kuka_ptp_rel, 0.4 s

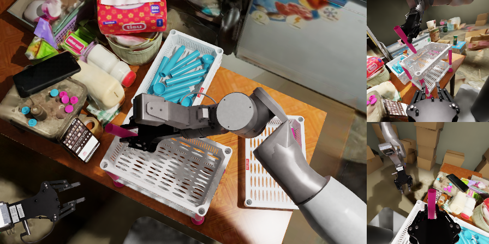R joints 77 11 -81 -80 49 19 54, 323 221 321, -35 79 -50, 90 44 6, 20. L joints -34 121 118 -126 -13 -60 18, 174 281 228, 71 -65 -25, -70 -69 -18, 28. Camera 172 17 1018, 30 14 -94, 43 -90 0

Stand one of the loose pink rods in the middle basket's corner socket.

R: PTP_REL {A1 -5.36, A2 -2.30, A3 1.56, A4 -1.37, A5 1.40, A6 -1.85, A7 -2.52}
R: GRIP(0.0)
L: GRIP(27.4)
